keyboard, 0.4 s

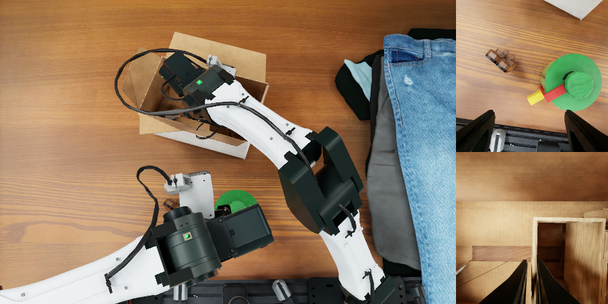R -10 803 374, 10 93 35, 96 1 -29, 10. L -30 691 103, -3 93 36, 98 -4 17, 62. Camera 866, 2 95 32, 100 -2 0

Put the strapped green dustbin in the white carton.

R> a6 r34 w8 i3 j2 z12
